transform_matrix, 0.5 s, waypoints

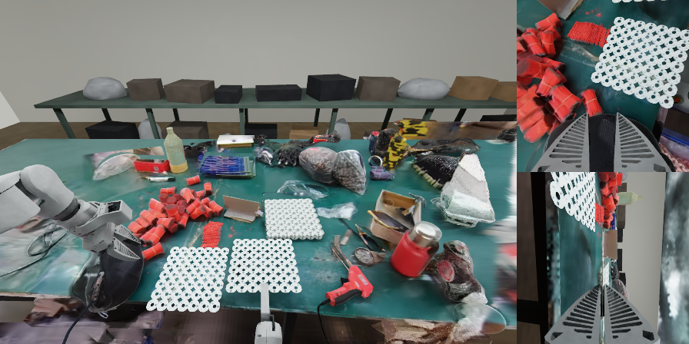R 361 8 62, 98 -2 -18, 18 0 98, 2. L 468 418 94, 24 -21 -95, -93 -33 -16, 44. Base. Camera 51 25 666, 83 0 -55, -1 -100 0
right matrix: 0.017 0.177 0.984 0.361 1.000 0.001 -0.017 0.008 -0.004 0.984 -0.177 0.062; gripper: 0.002
left matrix: 0.282 -0.929 0.240 0.468 -0.920 -0.333 -0.207 0.418 0.272 -0.163 -0.948 0.094; gripper: 0.044
base: 0.000 0.000 0.000

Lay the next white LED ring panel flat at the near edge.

right matrix: 0.017 0.178 0.984 0.361 1.000 0.001 -0.017 0.008 -0.004 0.984 -0.178 0.062; gripper: 0.000
left matrix: 0.319 -0.922 0.220 0.487 -0.906 -0.364 -0.215 0.423 0.278 -0.131 -0.952 0.081; gripper: 0.045
base: 0.000 0.000 -0.001
